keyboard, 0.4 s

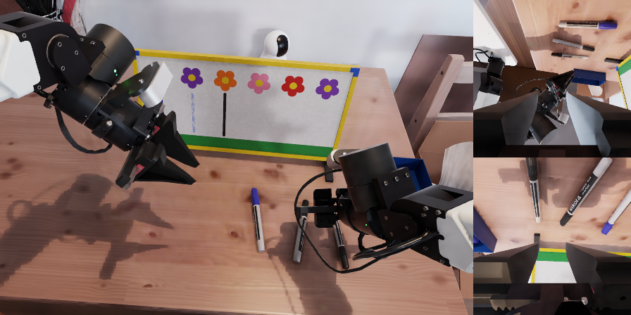R 185 492 313, -3 80 60, -100 0 -5, 37. L -59 368 289, 74 66 -15, 7 15 99, 33. Camera 586, 2 76 65, 100 -3 0

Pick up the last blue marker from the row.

R> a46 f4 s4 i1 q1 L> d4 w1 e1
